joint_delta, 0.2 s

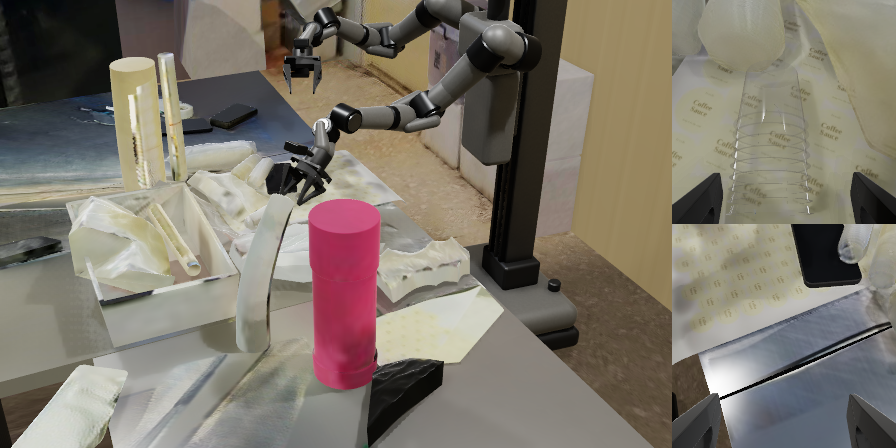R joints -26 45 -6 -122 22 49 -65, 561 -101 148, 25 77 -59, 95 -31 0, 60. L joints -22 -31 29 -90 -31 53 4, 700 274 23, 70 36 -62, 46 -89 1, 60. Torso joints 438. Base. Camera 1164 2013 972, -27 -82 -50, -95 31 0

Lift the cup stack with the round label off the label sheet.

R500500500500500500500501 L491506510519505490502501 B500500500
